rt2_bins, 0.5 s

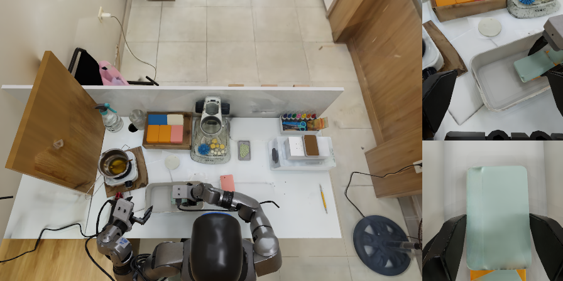R 203 137 34, -4 57 -82, 100 4 -2, 55. L 158 272 185, 72 -34 -60, -37 -92 8, 82. Camera 67 27 1037, 37 -1 -93, 1 -100 1

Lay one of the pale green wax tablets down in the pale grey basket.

0 128 128 128 128 128 128 119 128 128 128 128 128 128 0
